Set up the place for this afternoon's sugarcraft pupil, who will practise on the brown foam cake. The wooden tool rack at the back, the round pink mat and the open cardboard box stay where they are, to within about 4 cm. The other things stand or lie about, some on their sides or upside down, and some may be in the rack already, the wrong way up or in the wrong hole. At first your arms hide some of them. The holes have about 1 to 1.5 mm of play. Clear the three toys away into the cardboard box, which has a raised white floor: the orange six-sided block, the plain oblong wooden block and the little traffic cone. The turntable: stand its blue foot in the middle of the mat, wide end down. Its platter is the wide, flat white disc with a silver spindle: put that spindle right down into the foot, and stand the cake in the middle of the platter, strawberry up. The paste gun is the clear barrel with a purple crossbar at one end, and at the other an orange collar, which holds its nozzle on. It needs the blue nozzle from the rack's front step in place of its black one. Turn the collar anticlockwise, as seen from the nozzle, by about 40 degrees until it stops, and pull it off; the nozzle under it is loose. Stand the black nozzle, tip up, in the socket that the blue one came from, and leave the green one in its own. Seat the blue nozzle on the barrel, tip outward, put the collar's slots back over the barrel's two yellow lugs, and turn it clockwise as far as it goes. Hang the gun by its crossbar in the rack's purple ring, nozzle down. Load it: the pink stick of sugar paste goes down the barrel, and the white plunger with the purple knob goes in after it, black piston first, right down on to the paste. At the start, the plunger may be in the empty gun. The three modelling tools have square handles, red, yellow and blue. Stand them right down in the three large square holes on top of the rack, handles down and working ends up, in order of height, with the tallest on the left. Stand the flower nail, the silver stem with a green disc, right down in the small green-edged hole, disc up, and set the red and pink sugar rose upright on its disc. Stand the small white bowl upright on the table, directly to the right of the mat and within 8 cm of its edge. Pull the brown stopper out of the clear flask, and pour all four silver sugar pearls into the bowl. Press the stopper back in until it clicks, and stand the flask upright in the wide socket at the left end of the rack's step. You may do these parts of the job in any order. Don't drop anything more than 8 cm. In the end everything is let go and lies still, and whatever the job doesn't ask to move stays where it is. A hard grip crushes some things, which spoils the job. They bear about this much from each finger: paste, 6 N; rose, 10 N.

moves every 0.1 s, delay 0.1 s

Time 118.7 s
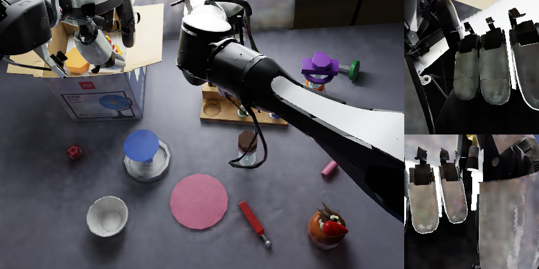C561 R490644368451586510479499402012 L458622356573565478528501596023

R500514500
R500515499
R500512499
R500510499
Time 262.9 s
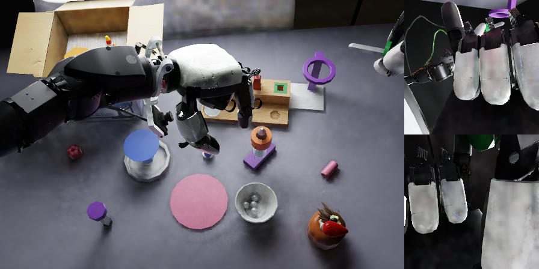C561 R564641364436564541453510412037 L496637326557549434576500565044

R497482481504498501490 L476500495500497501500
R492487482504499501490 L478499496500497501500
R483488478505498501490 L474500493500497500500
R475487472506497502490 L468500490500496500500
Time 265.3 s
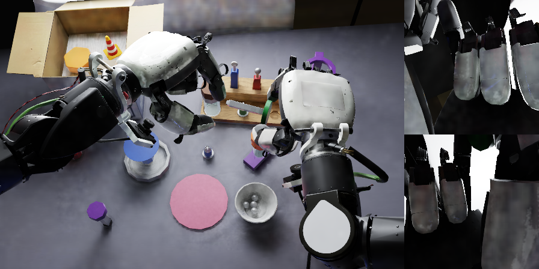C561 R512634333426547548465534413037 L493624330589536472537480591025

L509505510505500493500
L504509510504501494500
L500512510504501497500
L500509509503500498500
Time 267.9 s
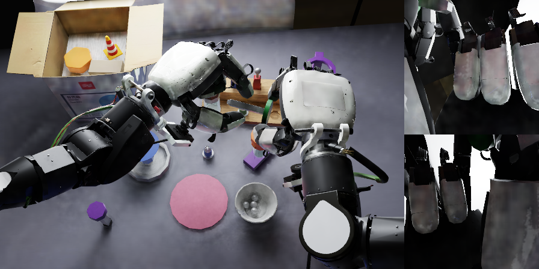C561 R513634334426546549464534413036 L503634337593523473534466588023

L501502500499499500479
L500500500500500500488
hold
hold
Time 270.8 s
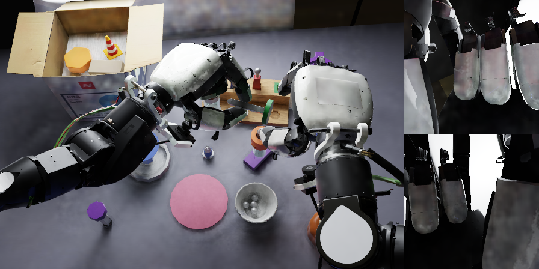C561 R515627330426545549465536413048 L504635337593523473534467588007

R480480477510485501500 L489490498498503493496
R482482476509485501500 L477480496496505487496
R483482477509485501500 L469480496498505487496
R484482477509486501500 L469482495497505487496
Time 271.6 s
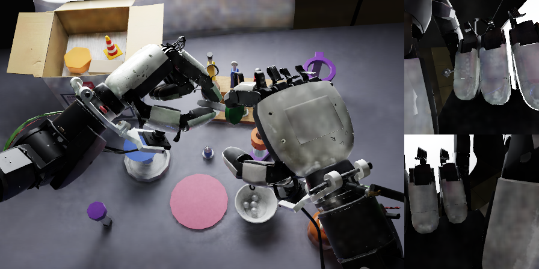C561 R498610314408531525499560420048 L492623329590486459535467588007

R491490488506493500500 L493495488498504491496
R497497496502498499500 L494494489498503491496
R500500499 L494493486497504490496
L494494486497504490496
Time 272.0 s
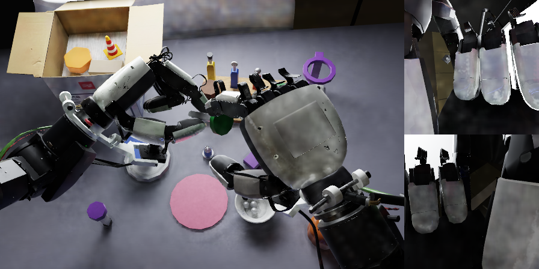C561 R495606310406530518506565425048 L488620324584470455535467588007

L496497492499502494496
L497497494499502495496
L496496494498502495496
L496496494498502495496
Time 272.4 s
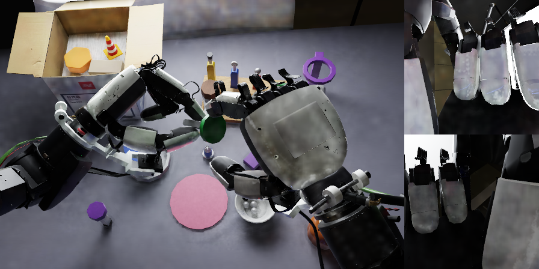C561 R495606310406530518506565424048 L487619320579462453535466587007

L496496495499502495496
L497496495499502495496
L497496495499502495496
L497497496499501496496
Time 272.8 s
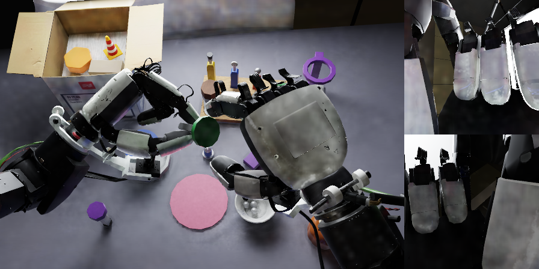C561 R495606310407530518506565424048 L485617318575456451536466587007

L499498498
hold
hold
hold
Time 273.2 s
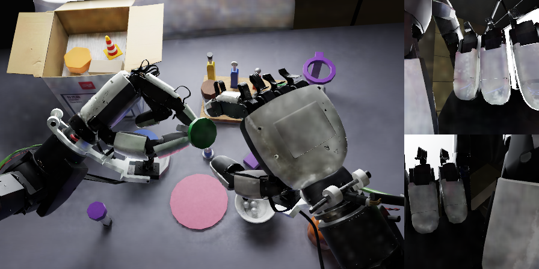C561 R495606310407530518506565424048 L484617317574454451535465587007

R495503502501502497500
R491506504501505494500
R487504502500503497500
R486502500
R490504501
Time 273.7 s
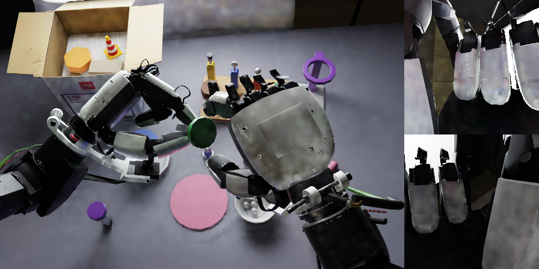C561 R493608311410536523507565424048 L484617317574454452535465587007

R494506504
R495506505
R495506504
R496505503
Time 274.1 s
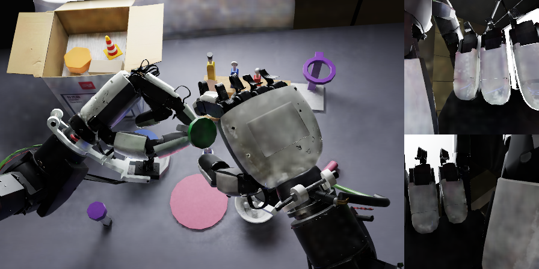C561 R490609313409536523507565424048 L484617317574454451535465587007

R497505502
R498503501500500499476
R499502501500500500476
R499501500500500500483
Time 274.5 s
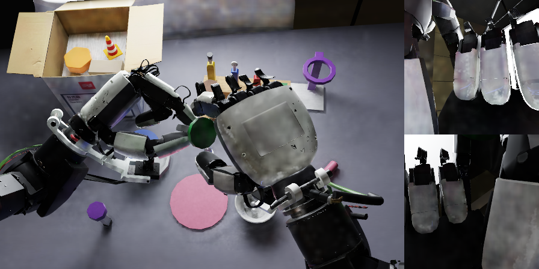C561 R490610313410536523507565425041 L484617317574454451535465587007

R499501500500500500493
R499501500500500500493
R499501500499500500493
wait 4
L500500500500500500521
L500500500500500500521
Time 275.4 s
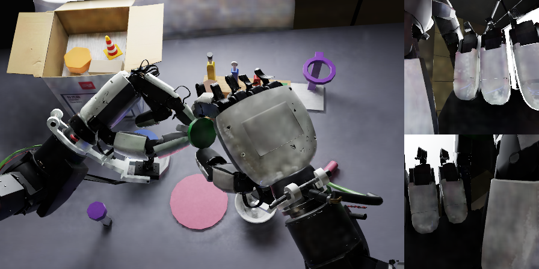C561 R490611313410536523507565425037 L484617317574454452535466587007

L500500500500500500513
L500501500500500500509
L500501500500500500507
L500500500499500500505
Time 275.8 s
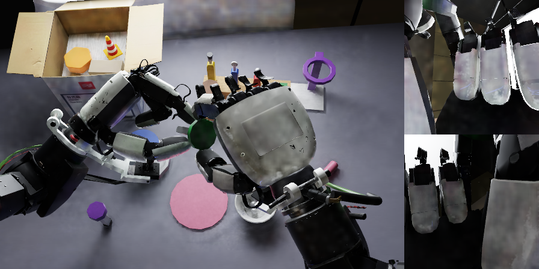C561 R490611313410536523507564424037 L484617317574453451535465587017

L500500500499500500505
hold
L494500502
L489499504
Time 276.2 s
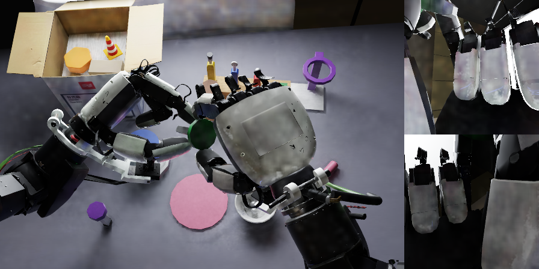C561 R489611313410536523507565424037 L484616317573452451535466587018

L489501505
L489501505
L490501504
L491501503
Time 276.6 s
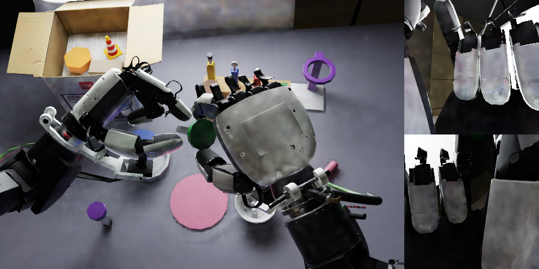C561 R489611313410536523507565424037 L481616319573452452535466587019

L491500503
L491501503
L491501503
L494501502
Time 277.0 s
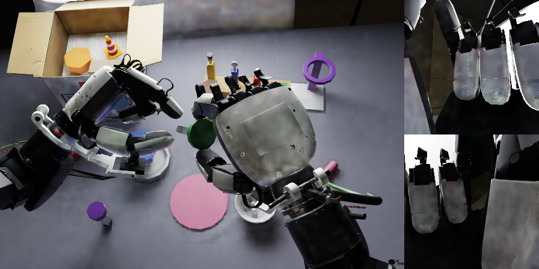C561 R489611313410536523507565424037 L478616320573452452535466587019

L498500501
hold
hold
R507507511497499496490
R514514523493499492490
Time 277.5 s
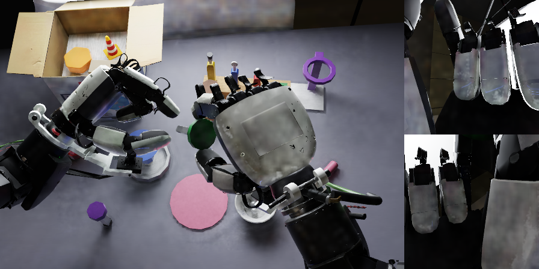C561 R489611313410537522508564424036 L477617320573452452535466587019

R520515531492500489490
R523514534494501489490
R521514534494500489490
R520516533493500489490
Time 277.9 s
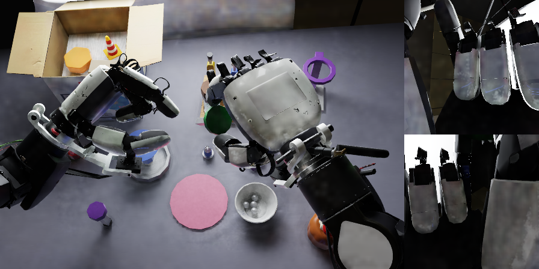C561 R495618323415551515518554418036 L477617320574452452535466587019

R520516532493499490490
R520516532492499490490
R521516533492500489490
R518515532493499490490
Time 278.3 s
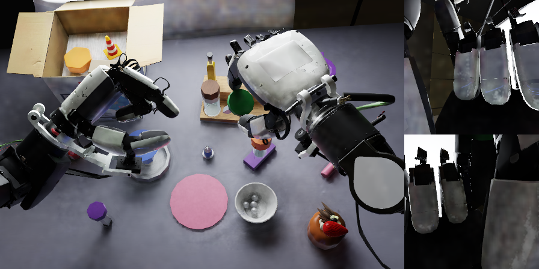C561 R503625334424564507526541412036 L477617320574452452535466587019

R515515531493498490490
R515516530492498490490
R514515531492499491490
R514514532492499491490
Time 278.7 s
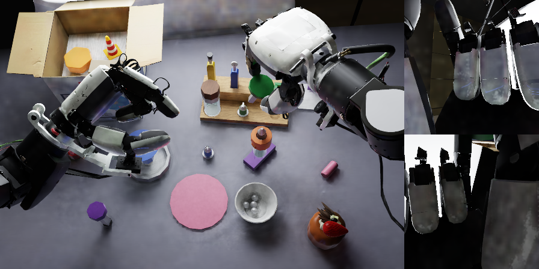C561 R511632345435576498533526409036 L477617320574452452535466587019

R513514531493499492490
R511512531494499493490
R510511528494500493490
R508509525495500494490
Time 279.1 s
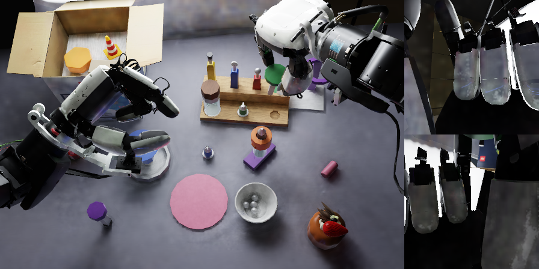C561 R518638354445583488538511408036 L477617320574452452535466587019

R507508520496500495490
R505507516497501496490
R503504509498501498490
R501505505
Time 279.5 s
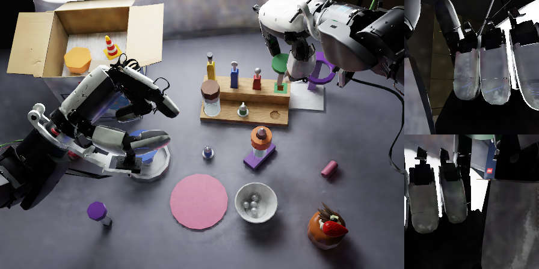C561 R521641361451586484539505408036 L477617320574452452535466587019

R500506504498500500490
R501508504
R502509504498501498490
R502509503
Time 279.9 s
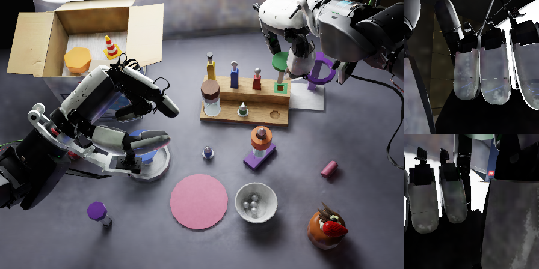C561 R521642363451586483539503408036 L477617320574452452535466587019

R501509503
R501507501499500499490
R500504500
R499502500
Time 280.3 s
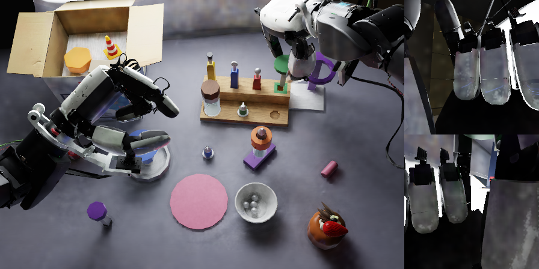C561 R522645364453586481538501408036 L477617320574452452535466587019

hold
hold
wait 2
R499504499500499501490
R499507499500498501490
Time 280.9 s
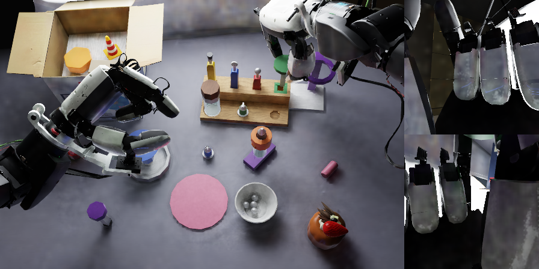C561 R522645364453586481539501408036 L477617320574452452535466587019

R501506500
R502503501
R501502502
R500504502
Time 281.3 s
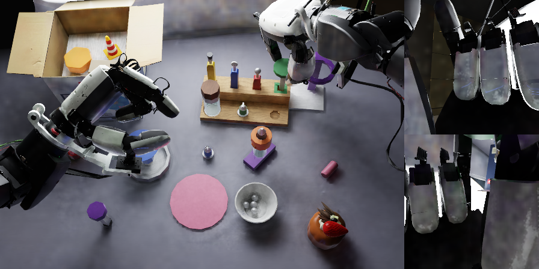C561 R522647363453586480540501408036 L477617320574452452535466587019

R499506501
R500506500
R499505500
R500503501
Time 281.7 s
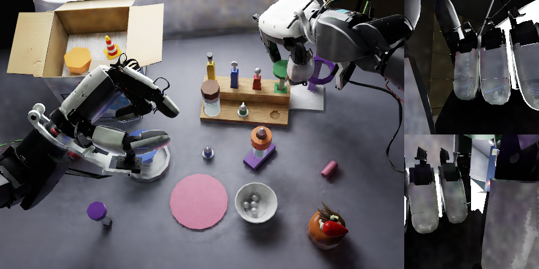C561 R522649364453586480540501408036 L477617320574452452535466587019

hold
hold
hold
hold
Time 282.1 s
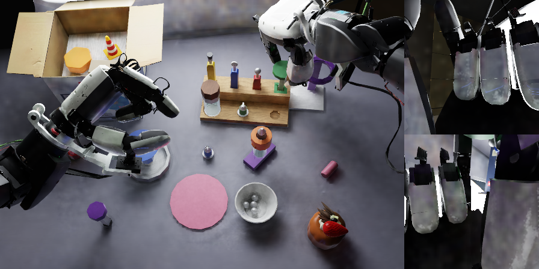C561 R522649364453586480540501408036 L477617320574452452535466587019

L502504501508501503500
L504508503516502505500
L505509504519503505505
L506510503518503506505
L505510502518503506507
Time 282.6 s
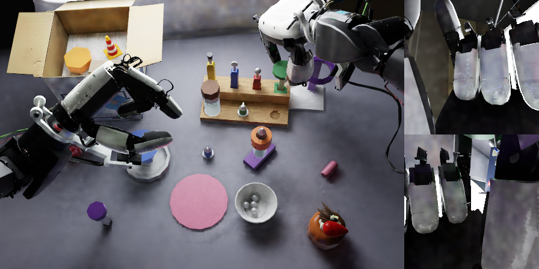C561 R522649364453586480540501408036 L478619321575468442540452578019

L504508502518503505507
L504508502519503505513
L504508502519503506512
L504507501518504506516
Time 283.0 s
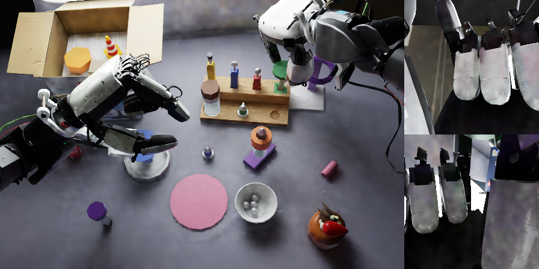C561 R522649364453586480540501408036 L480623321574491434547437561025

L504506501518504506513
L505507501518503506516
L505507500518503505513
L504506499518503505516
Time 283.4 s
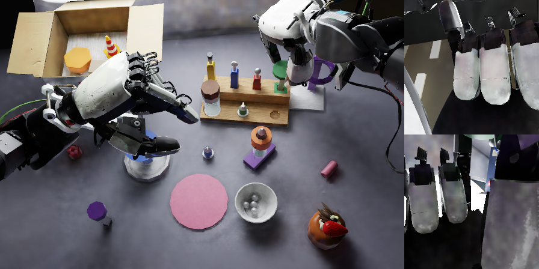C561 R522649364453586480540501408036 L481626322571515431555427541037

L504506499518503506513
L504506500518504506513
L504506500518504506511
R499505500 L504506500518503506514
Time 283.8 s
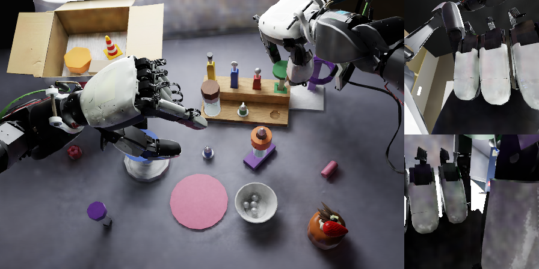C561 R522649364453586480540501408036 L482629322566538435562424519047

R499509501500499500490 L504506499518503506512
R500510500 L505506499517504505516
R500508501 L505506498517504505514
R500504501500500500521 L505507499518503506517
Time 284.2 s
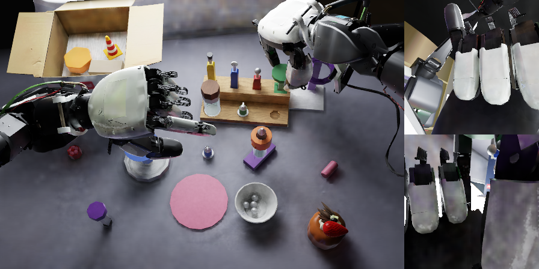C561 R522652364453586480541501409036 L484632322560559445568427496058

R500502500500500500521 L505507499517503506514
R499502500500500500513 L505507500517503506517
R499501499499500500509 L504508501517503506514
R500501499500500499506 L505509500517504506513
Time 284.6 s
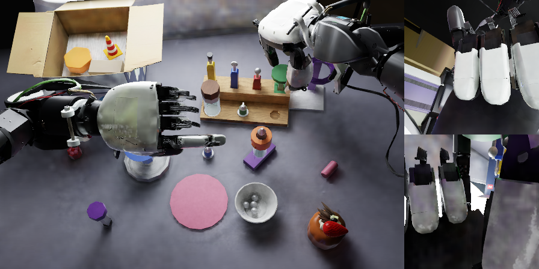C561 R522652364453586480540501409046 L486635323553575461573436475071

R499501499500500500505 L505510500517504506510
R499491499500499500505 L506510501518503506513
R500481499 L505510502518503507511
R497476493500500505500 L505511502517503507509
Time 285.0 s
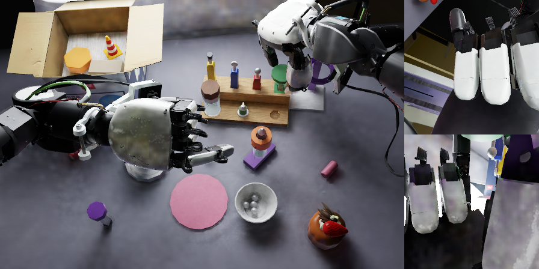C561 R522651364453586479541500409047 L487639324545587480576451457081

R496477487500501510500 L506512503517503506507
R495482476500501513496 L507514504517503506506
R495486468500502515500 L507515504517503506505
R495487464499503516500 L507515504517503506500
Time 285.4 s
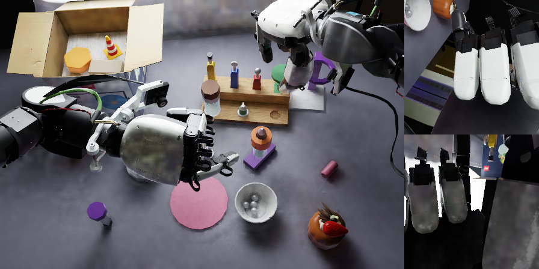C561 R518643358441578480539507408048 L488643326537593503577470444086

R496486464499503515500 L508516503516504506500
R499490476500502509500 L506511502510503504500
R498492476498504509500 L506513503510502504500
R495492471496507513500 L506516507515502505500
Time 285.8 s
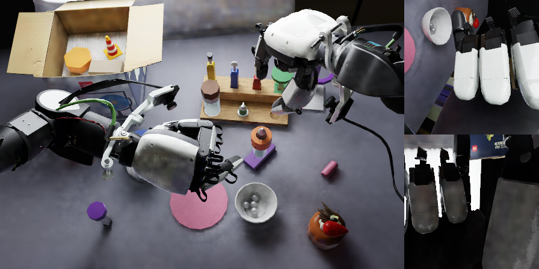C561 R514639347427566482534512407048 L490648328532592521576488437087

R497495478497505509500 L505514504510501504500
R497505480496506505500 L506514503509502504500
R496510482494508506500 L506514506512503504500
R496510483494506505500 L505513506510502504500
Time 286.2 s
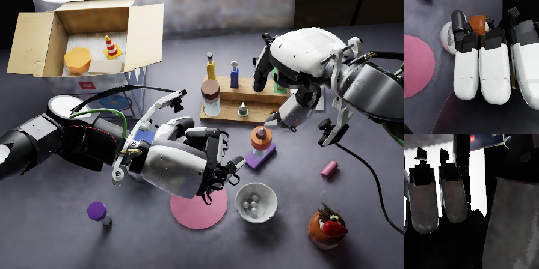C561 R512638339417555486523510403048 L492653331528589536575503434087

R498512489495504502500 L504512504507501503500
R500513495497504501500 L503509504506501502500
R500513497497504500500 L502509504505501502500
R499511498497503500500 L503507503505501502500
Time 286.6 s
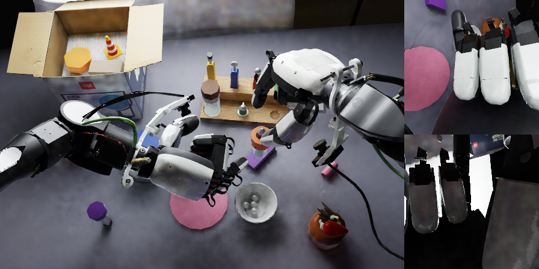C561 R512643335414551489516504401048 L493657333526585545573513433087

R497508498498502501500 L502506502504500502500
R497508498498502501500 L502506501503500501500
R499509498498502500500 L502506501503501501500
R499508498498502500500 L503506501503501501500
